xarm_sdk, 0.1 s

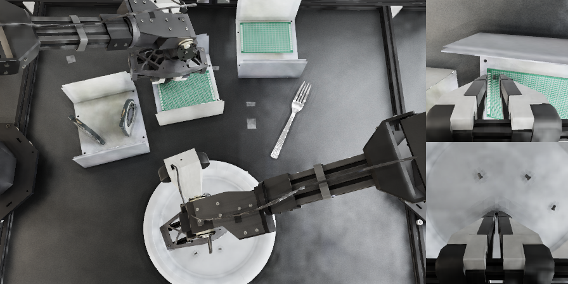R -101 18 15, 1 -2 -100, 38 -92 2, 3. L 212 116 22, 5 27 -96, 23 -94 -25, 13. Camera -161 11 788, 29 -1 -96, 0 -100 1
right.set_servo_cartesian([-100.8, 18.4, 15.2, 178.7, -0.4, 22.3])
right.set_gripper_position(41)
left.set_servo_cartesian([211.7, 115.6, 22.1, -165.5, -6.0, 12.2])
left.set_gripper_position(172)

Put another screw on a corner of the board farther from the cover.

right.set_servo_cartesian([-91.8, 6.5, 43.2, 179.7, -0.5, 22.3])
right.set_gripper_position(0)
left.set_servo_cartesian([211.4, 115.9, 32.9, -165.5, -6.0, 12.2])
left.set_gripper_position(171)
